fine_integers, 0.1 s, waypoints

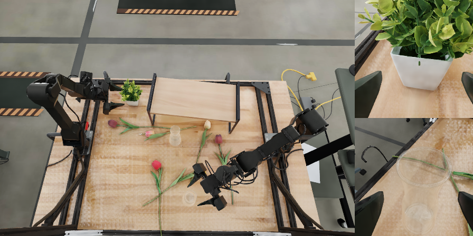R -223 -65 110, -43 74 -52, 87 50 0, 74. L 249 291 53, 11 -93 -35, -99 -12 0, 81. Camera -310 14 1014, 42 -1 -91, 1 -100 1
-22323,-6504,10998,-10945,-18853,-6115,7432,24908,29118,5252,15711,-13935,10891,8140

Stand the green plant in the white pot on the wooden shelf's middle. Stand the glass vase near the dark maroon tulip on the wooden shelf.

-23342,-4526,9689,-10982,-18784,-6183,7340,25226,25702,4091,15697,-13924,10846,8140
